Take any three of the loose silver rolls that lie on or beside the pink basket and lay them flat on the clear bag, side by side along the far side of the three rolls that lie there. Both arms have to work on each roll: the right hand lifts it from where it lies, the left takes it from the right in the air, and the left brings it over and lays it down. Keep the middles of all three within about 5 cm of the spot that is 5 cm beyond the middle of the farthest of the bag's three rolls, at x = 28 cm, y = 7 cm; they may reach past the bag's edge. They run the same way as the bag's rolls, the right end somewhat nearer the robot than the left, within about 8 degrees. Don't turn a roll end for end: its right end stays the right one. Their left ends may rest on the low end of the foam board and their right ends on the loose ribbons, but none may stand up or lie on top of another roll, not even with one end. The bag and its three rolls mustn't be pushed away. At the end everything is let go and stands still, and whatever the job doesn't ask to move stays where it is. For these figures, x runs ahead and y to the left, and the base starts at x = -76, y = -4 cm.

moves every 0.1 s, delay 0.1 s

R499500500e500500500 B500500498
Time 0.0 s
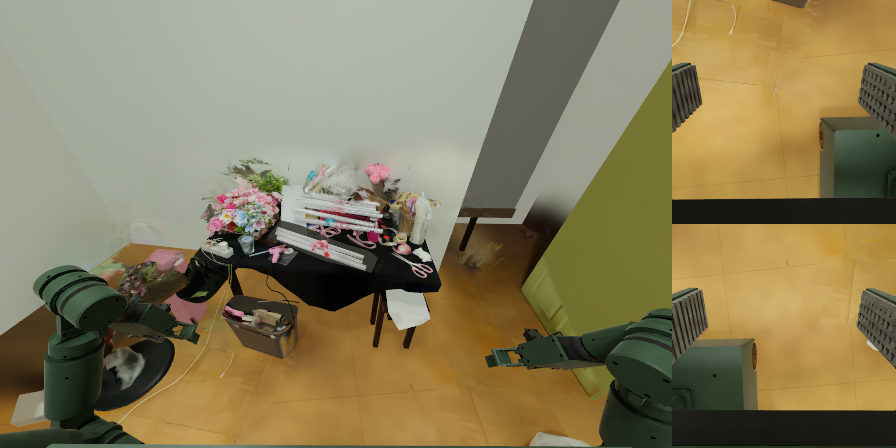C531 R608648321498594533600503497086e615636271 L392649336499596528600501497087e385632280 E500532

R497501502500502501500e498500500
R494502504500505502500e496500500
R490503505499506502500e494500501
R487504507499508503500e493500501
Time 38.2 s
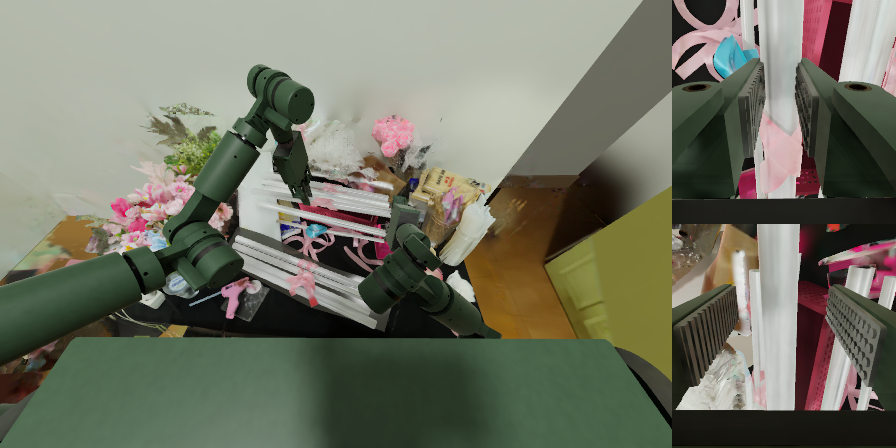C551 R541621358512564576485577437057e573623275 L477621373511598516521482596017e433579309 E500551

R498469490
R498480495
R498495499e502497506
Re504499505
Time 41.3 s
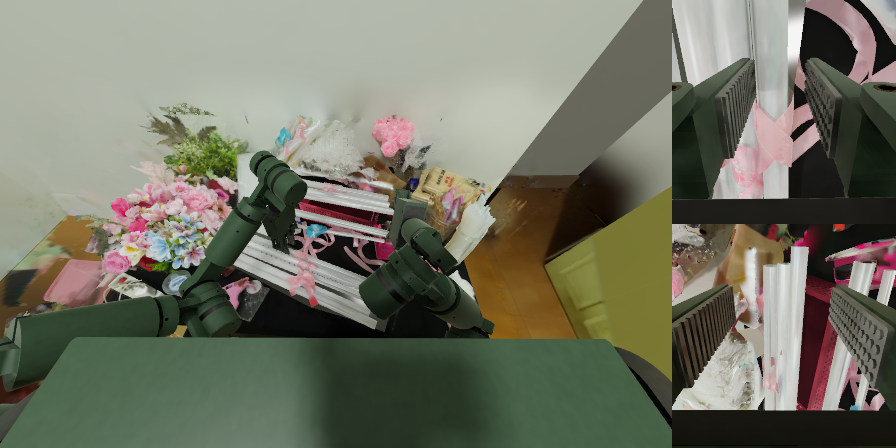C551 R540612355511564576485576437059e569619278 L459654349496600506536495593030e428609295 E500551

L502486504
L506473515502498497536
L510463525503497495536
L512462531504496495527e498468523
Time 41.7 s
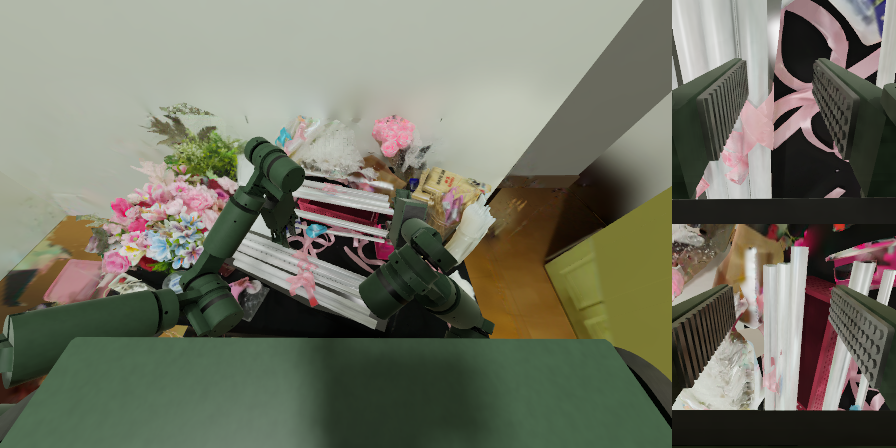C551 R540612355511564576485576437059e569619278 L461645354500600509534492594049e429605298 E500551

L512464534504496495508e495466523
L510466535504497495500
L512466535504497495500
L513467535503496495500
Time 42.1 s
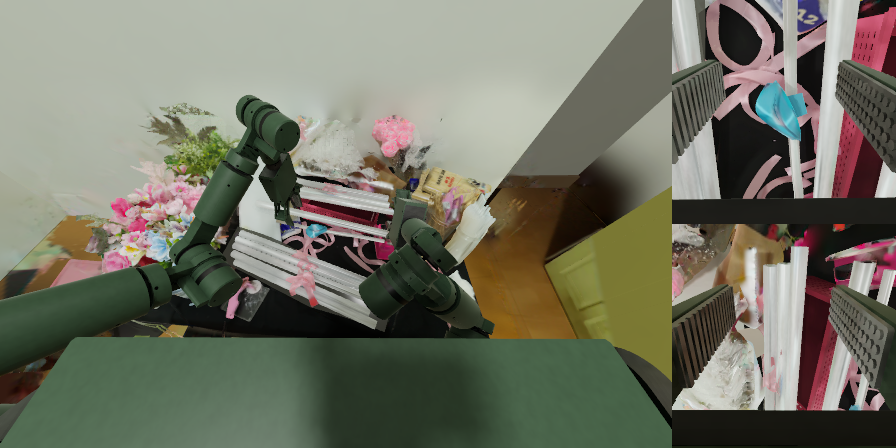C551 R540612354511564576485576437059e569619278 L466630368507599514528484595066e429590306 E500551

L513467536503496495500
L507481520502498498500
L501494505e495494504
L500500500e495500502
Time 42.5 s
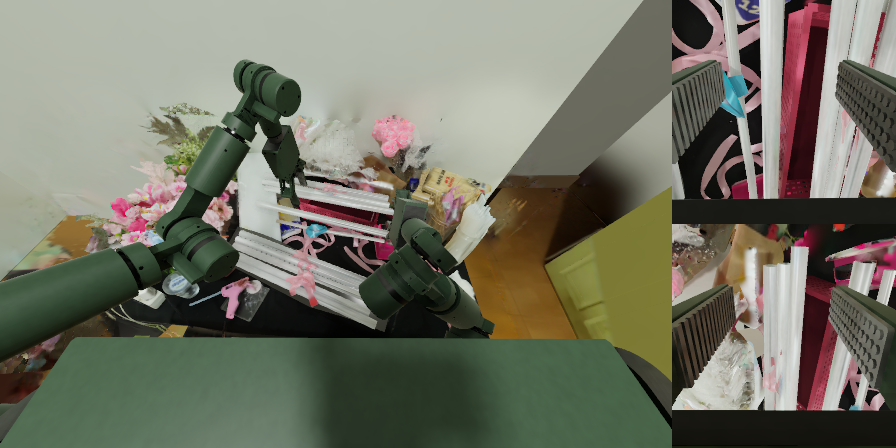C551 R540612354511564576485576437059e569619278 L471620379511598518523480595066e430578311 E500551

hold
hold
hold
R500505505e503503498
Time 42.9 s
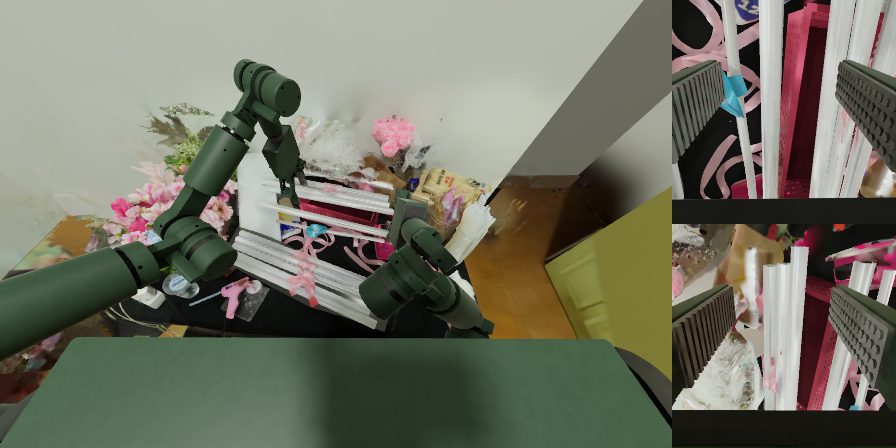C551 R540612354511564576485576437059e569619278 L471620379511598518523480595066e429577311 E500551

R501518516501501500500e510508495
R504533527500502500500e517514492
R507543530e520515490
R508542525499502500500e519514489
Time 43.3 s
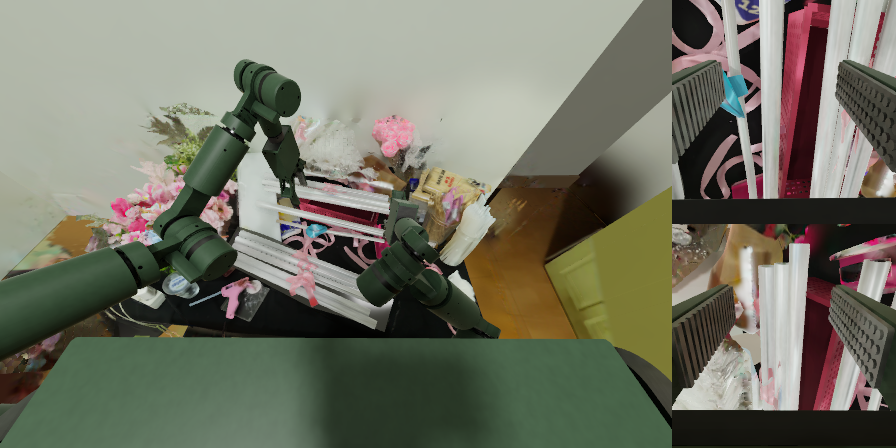C551 R541622363512564576485577438059e574622276 L471620379511598518523480595066e429577311 E500551

R507530515e513509492
R503513505e506504496
R501502500
hold
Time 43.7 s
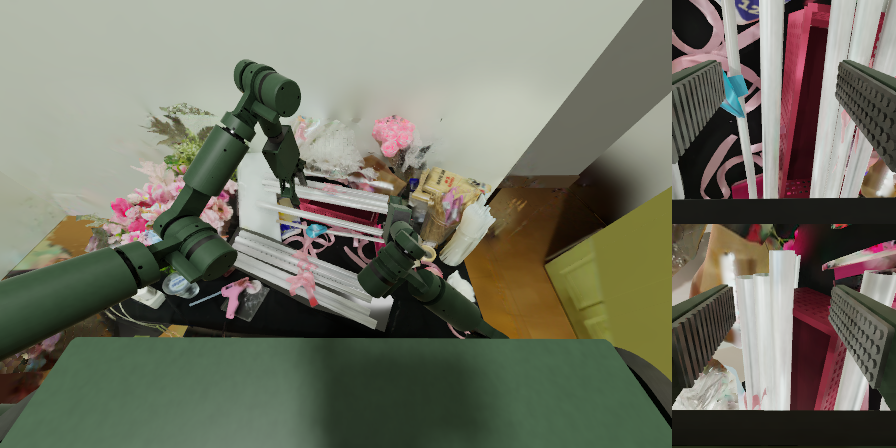C551 R543632369513564575484577438059e578626274 L471620379511598518523480595066e429577311 E500551

hold
hold
R501504505500500501477
R503508509500500501477
R504509509500500500485
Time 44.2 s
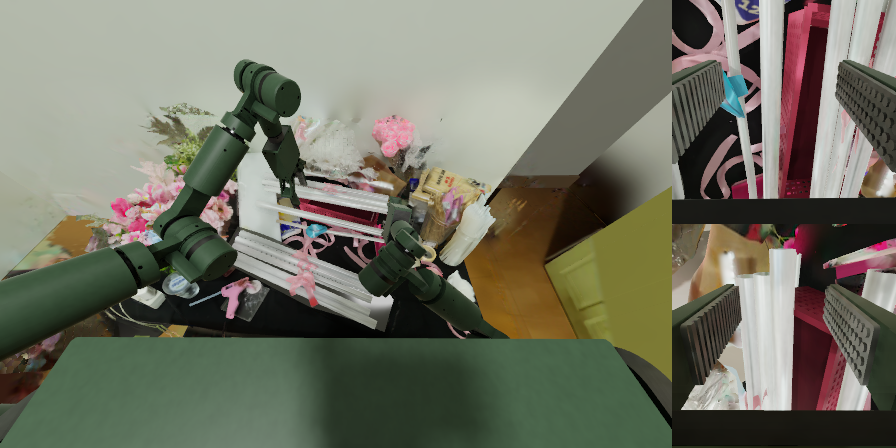C551 R543633371512564576483576438033e579626274 L471620379511598518523480595066e429577311 E500551

R504508509
R504509510500500500505
R503508509
R503508509
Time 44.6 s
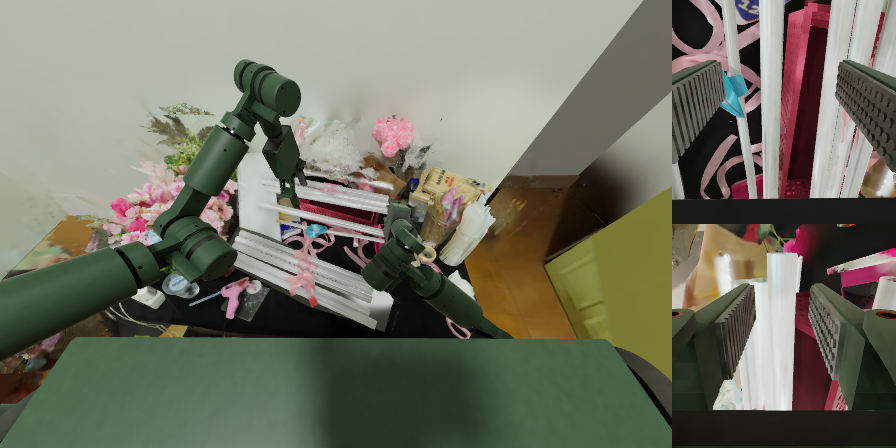C551 R544637375512564576483577438034e582626274 L471620379511598518523480595066e429577311 E500551

R502509510
R502508509
R502508509
R502508510
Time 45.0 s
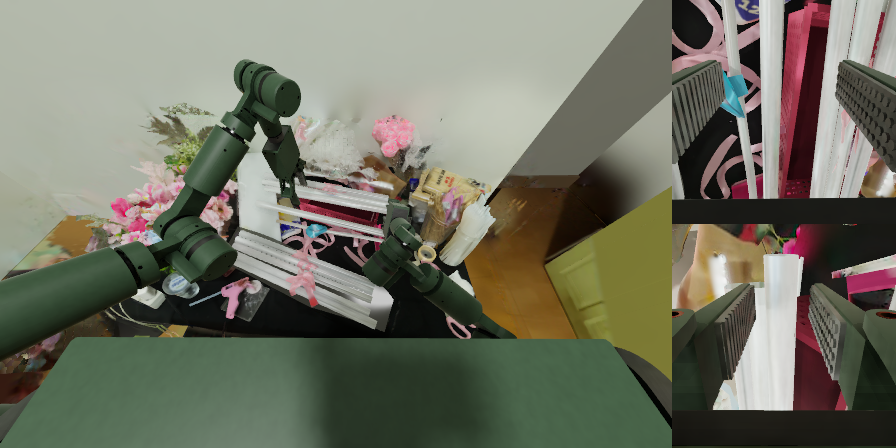C551 R545640379512564576483577438034e583626275 L471620379511598518523480595066e429577311 E500551

R502507509
R502506508
R502503504500500500466
R501501500500500500466
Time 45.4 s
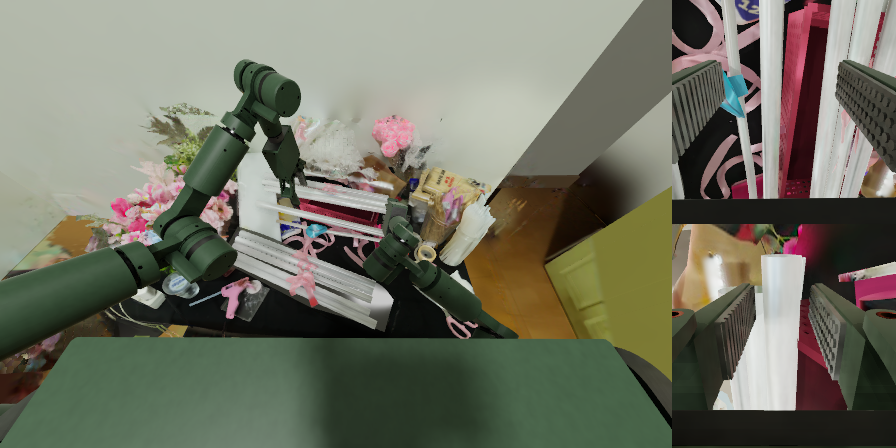C551 R546643382512564576483577438023e584626275 L471620379511598518523480595066e429577311 E500551

R500500500500500500478
R500500500500500500484
R500500500500500500484
R500500500500500500484
R499495497
R499490494
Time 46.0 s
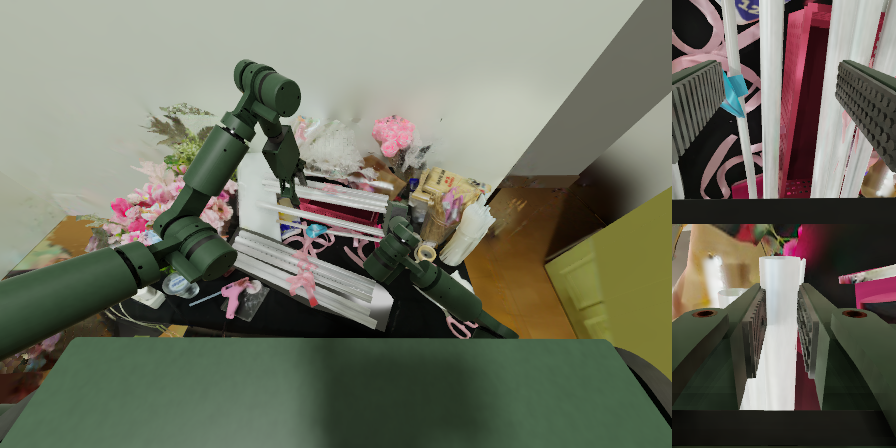C551 R546642381512564576483576438018e583626276 L471620379511598518523480595066e429577311 E500551

R496479486
R494471479
R493470476
R493472474
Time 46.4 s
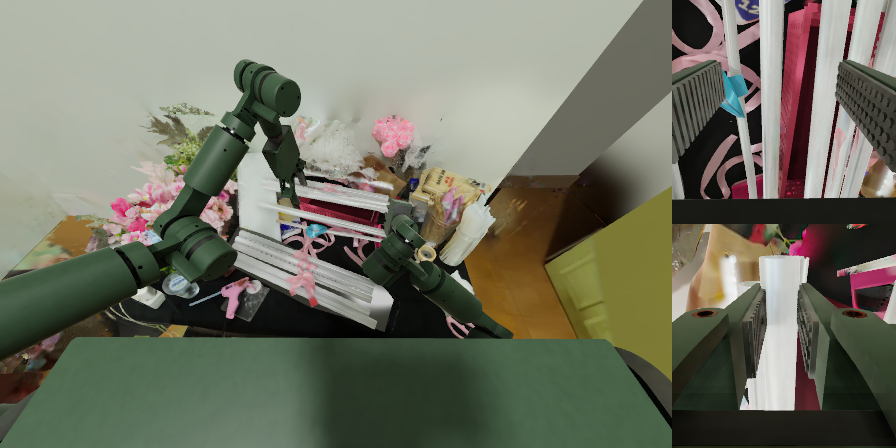C551 R545633374513564575483576438018e580625276 L471620379511598518523480595066e429577311 E500551

R492474473
R491474472
R494485484
R498496497
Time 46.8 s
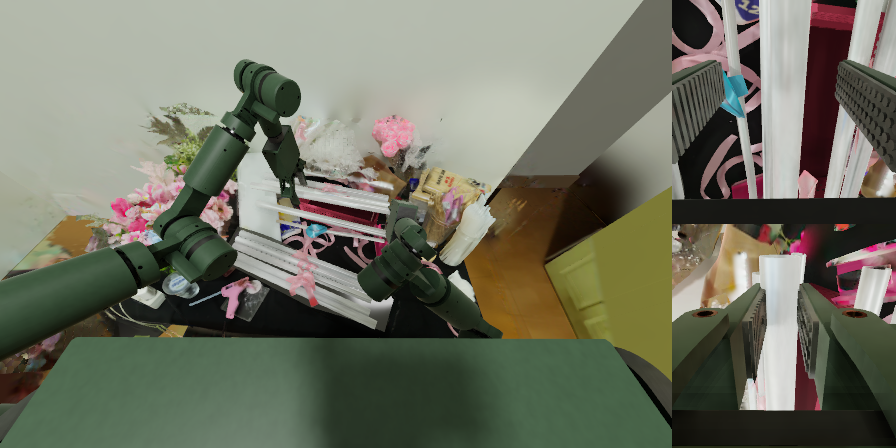C551 R542623363513564575483576438018e574623275 L471620379511598518523480595066e429577311 E500551

hold
hold
hold
L500500500500500500460
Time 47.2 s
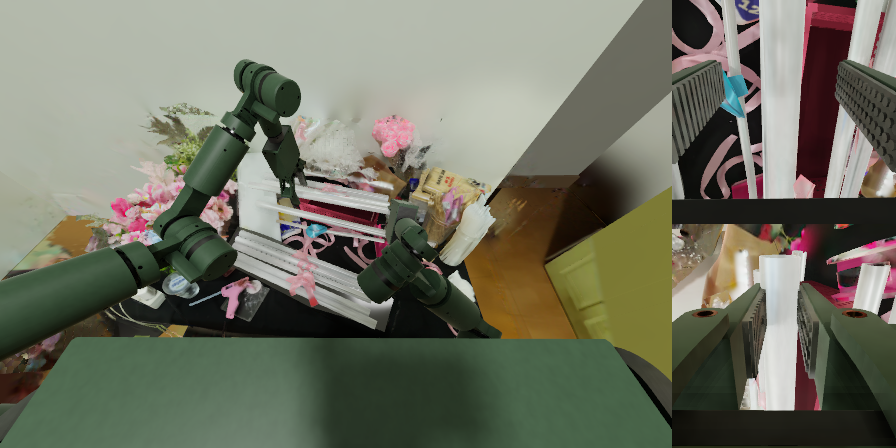C551 R541622363512564576483576438018e574623275 L471620379511598518523480595066e429577311 E500551

L500500500500500500460
L500500500500500500460
L500500500500500500466
L500500500500500500485
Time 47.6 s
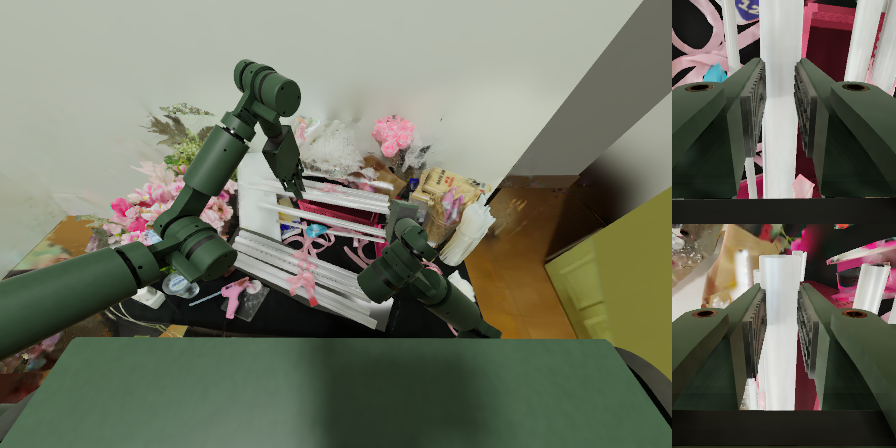C551 R541622363512564576484576438018e574623275 L471620379511598518523480595015e429577311 E500551

L500500500500500500486
L500500500500500500486
L500500500500500500486
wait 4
R500500500500500501540
R500499500500500501540
R498493492500499499539
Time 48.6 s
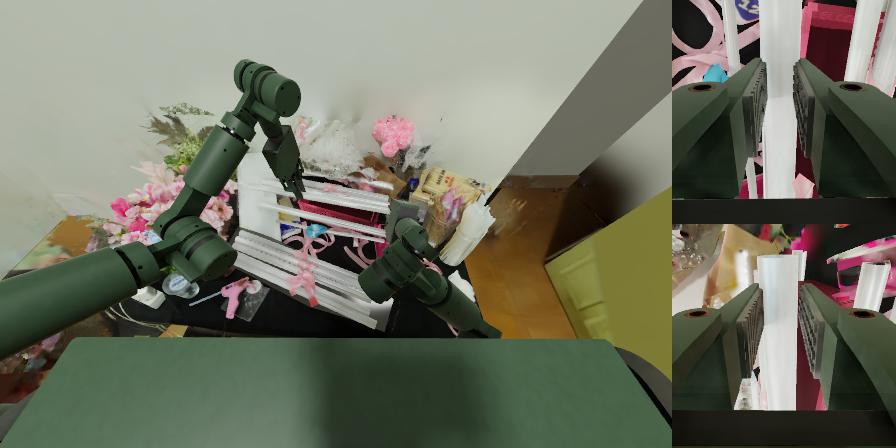C551 R542622363512564576482576438031e573623275 L471620379511598518523480595015e429577311 E500551

R497488485500499499519
R497478487500499500505
R498469490
R498480496e495489513
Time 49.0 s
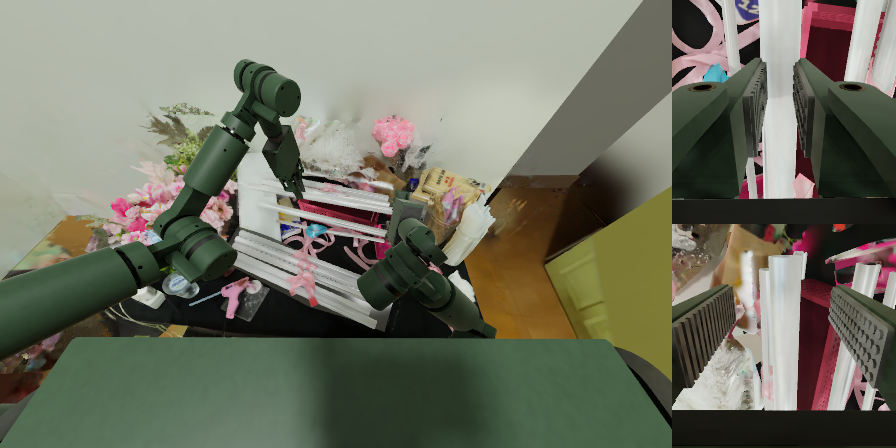C551 R541615357512564575483576438058e570620277 L471620379511598518523480595015e429577311 E500551

R498495500e503497507
hold
hold
hold
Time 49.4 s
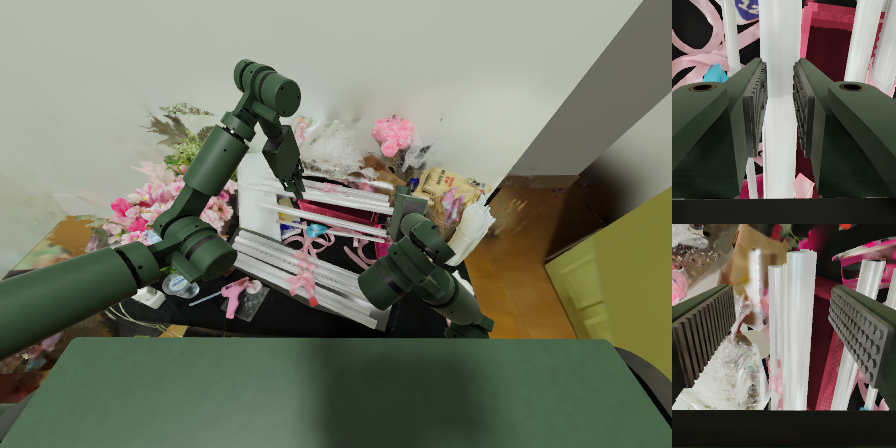C551 R540612357512564576483576438058e569618279 L471620379511598518523480595015e429579311 E500551

L498507496500501501490e500507498
L491525485498503504490e501523493
L483545471496505508490e503539485
L480554460495506510490e503549478
L481552455494506509490e503548474
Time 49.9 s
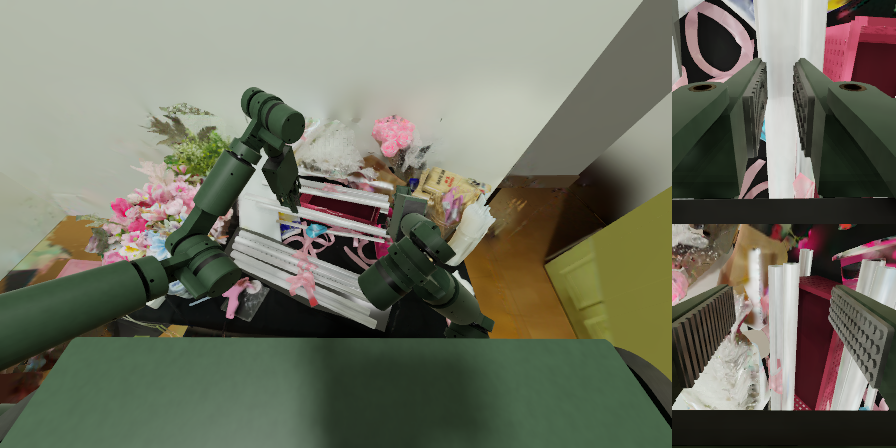C551 R540612357512564576483576438058e569618280 L464636368501599513531487594015e430591306 E500551

L485543458494505506490e503540475
L491527471496503503490e502525482
L498510488e501509493
L500502498
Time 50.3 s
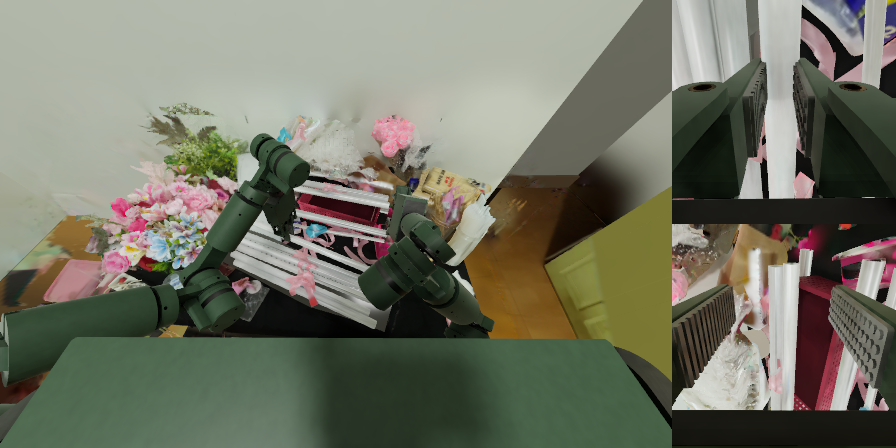C551 R540612357512564576484576438058e569618280 L459648356496600508537495593015e430604298 E500551

hold
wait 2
L502505499
L503511499499499501490
L501511500
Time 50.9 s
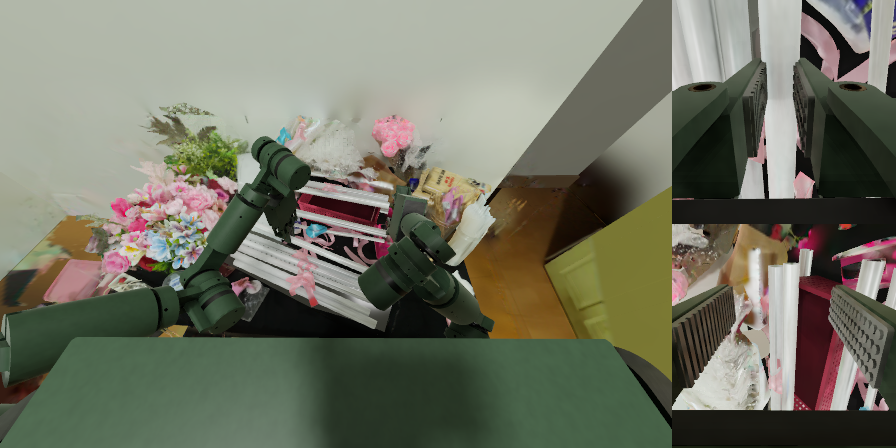C551 R540612357512564576484576438058e569618280 L460650355495600507537495593015e430605298 E500551

L500508500e491504502
L499505500500500500518e491503502
L499501501501500500518
L500500500500500500516
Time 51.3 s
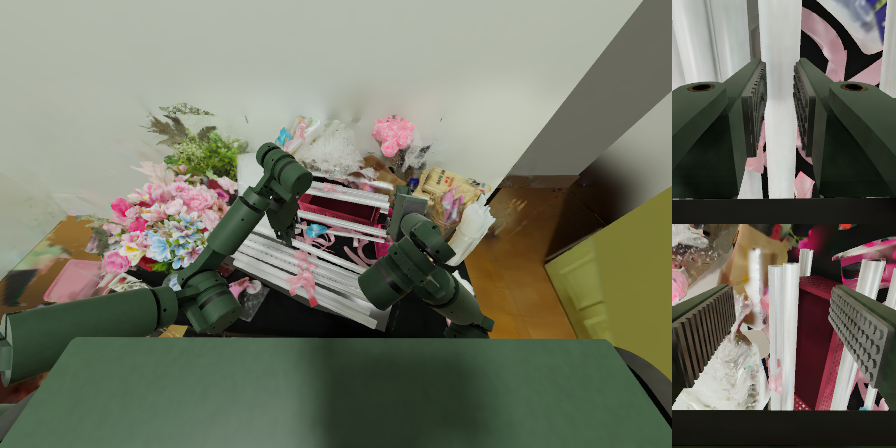C551 R540612357512564576484576438058e569618280 L460653355495600507536495593021e428605298 E500551

L500500500500500500505
hold
hold
hold
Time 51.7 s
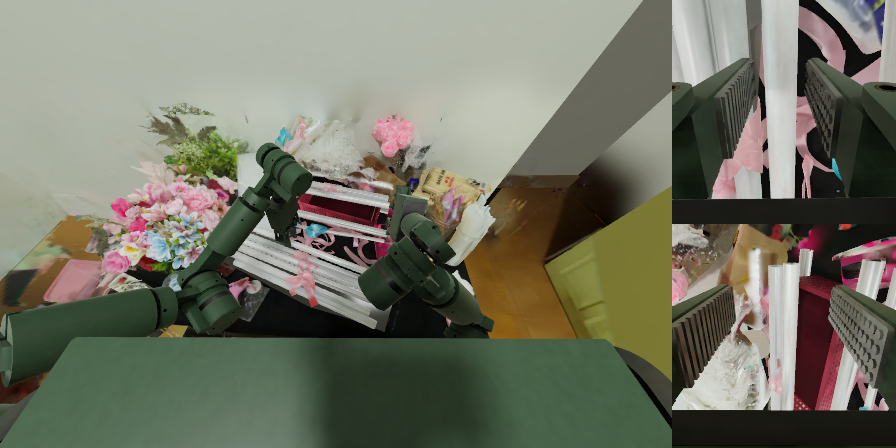C551 R540612357512564576484576438058e569618280 L460653355495600507536495593031e429605298 E500551

L499493499
L498485499
L496474497500500500536
L493465495500500500536
L492463495500500499526e496485512
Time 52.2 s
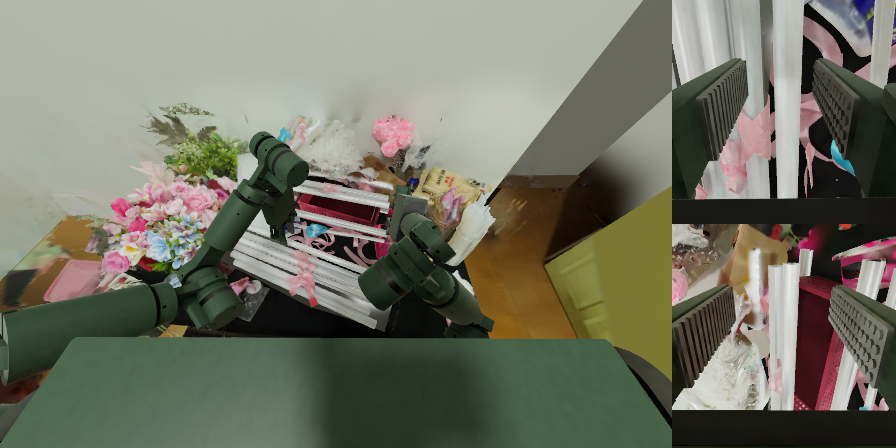C551 R540612357512564576484576438058e569618280 L458644354495600507536496593049e429602300 E500552

L491463494500500499508e494484513
L488463494
L489464493
L495479496
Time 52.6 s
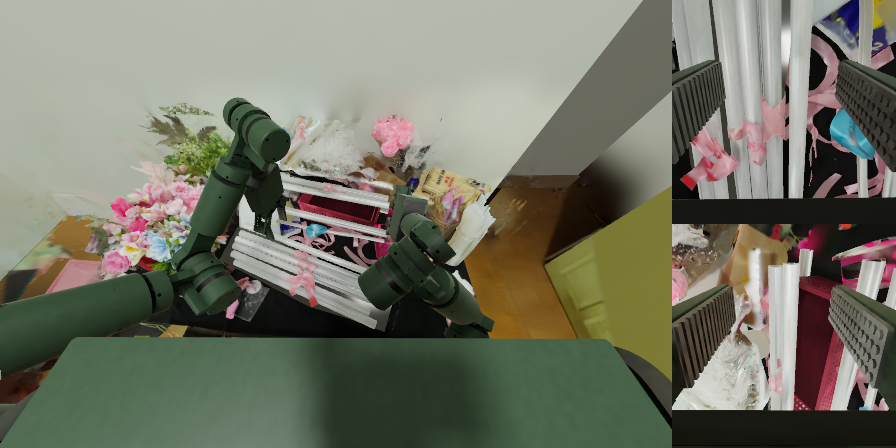C551 R540612357512564576484576438058e569618280 L453627350495600506536496593066e428596304 E500552

L500495500
hold
hold
hold
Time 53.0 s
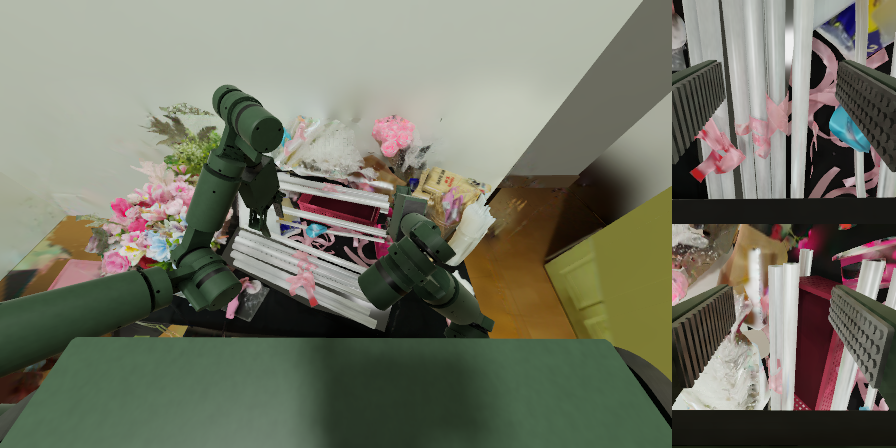C551 R540612357512564576484576438058e569618280 L453625350495600506536496593066e429594305 E500552

hold
hold
hold
hold
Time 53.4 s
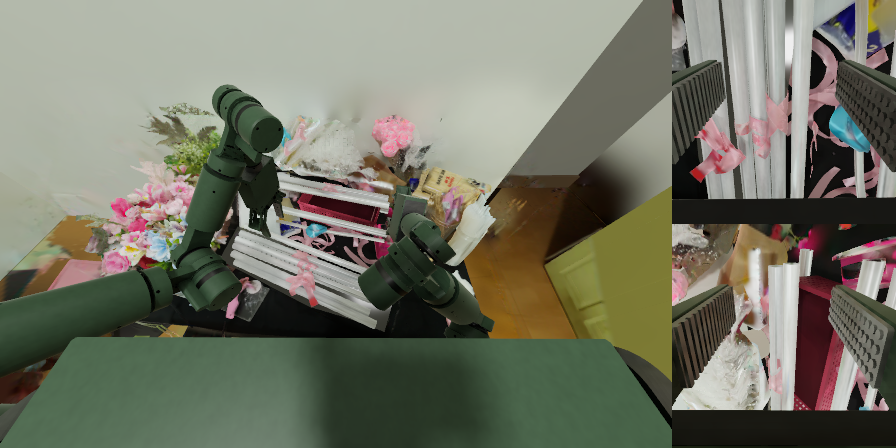C551 R540612357512564576484576438058e569618280 L453625350495600506536496593066e429594305 E500552

hold
hold
hold
hold
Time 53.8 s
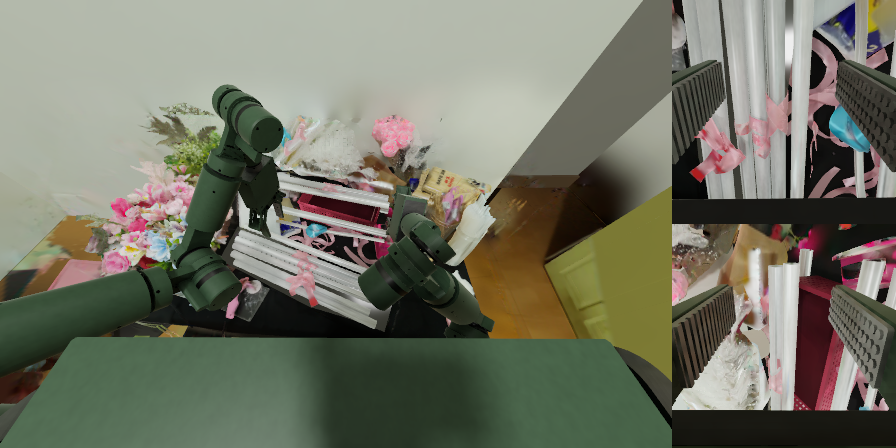C551 R540612357512564576484576438058e569618280 L453625350495600506536496593066e429594305 E500552

hold
hold
hold
hold
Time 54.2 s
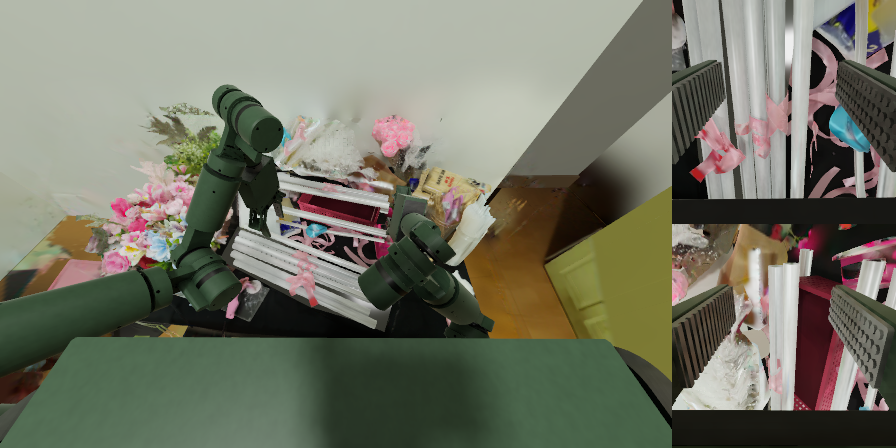C551 R540612357512564576484576438058e569618280 L453625350495600506536496593066e429594305 E500552

done
